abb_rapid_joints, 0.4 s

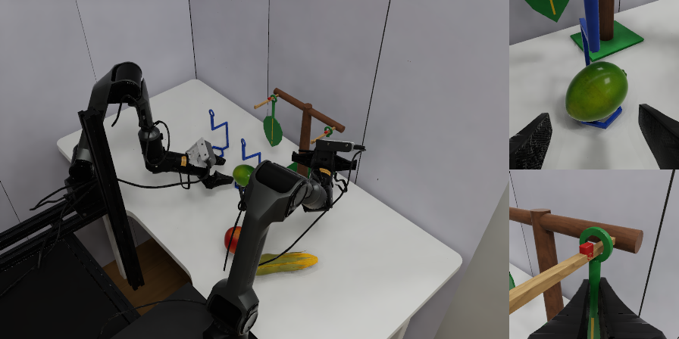R joints 10 112 -56 -32 -53 18, 494 -123 227, 82 57 -6, 57 -82 0, 8. L joints -35 115 -23 -11 -61 1, 334 118 69, 81 -37 -46, -42 -91 -1, 80. Camera -341 -748 1080, 50 54 -68, 74 -68 0
T_ROB_R: MoveAbsJ [9.7,112.0,-56.5,-31.7,-52.6,17.9], vmax, fine, tool0;
T_ROB_R: g_MoveTo 8.4;
T_ROB_L: MoveAbsJ [-35.0,114.9,-22.9,-10.6,-61.2,1.5], vmax, fine, tool0;
T_ROB_L: g_MoveTo 80.0;

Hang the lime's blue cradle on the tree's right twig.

T_ROB_R: MoveAbsJ [10.0,112.2,-56.4,-31.4,-53.1,17.5], vmax, fine, tool0;
T_ROB_R: g_MoveTo 0.0;
T_ROB_L: MoveAbsJ [-12.1,111.3,-24.2,32.2,-61.1,-3.7], vmax, fine, tool0;
T_ROB_L: g_MoveTo 55.4;
